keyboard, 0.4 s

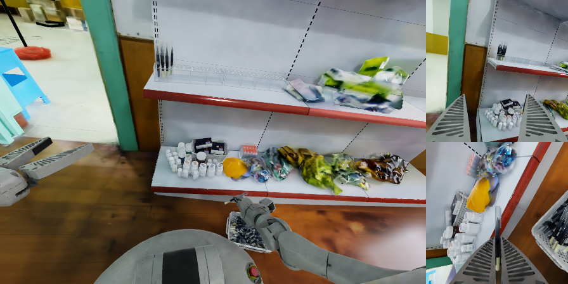R 226 765 468, -17 66 74, 45 72 -54, 8. L -309 322 308, 28 17 95, 95 -20 -25, 119. Base. Head -14 42. Camera 1047, 9 65 76, 99 -14 0

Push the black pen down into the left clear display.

R> a19 r37 w24 i7 q3 l2 x8 L> d4 r21 w30 i1 e5 j2 x1
